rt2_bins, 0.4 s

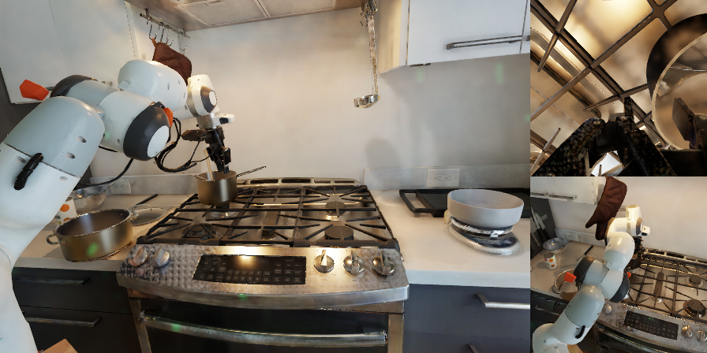R 724 228 188, 15 -5 -99, 22 98 -1, 41. Camera 4 -569 429, 75 61 -26, 62 -78 -8

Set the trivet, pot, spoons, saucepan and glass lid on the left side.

0 135 131 96 128 128 128 133
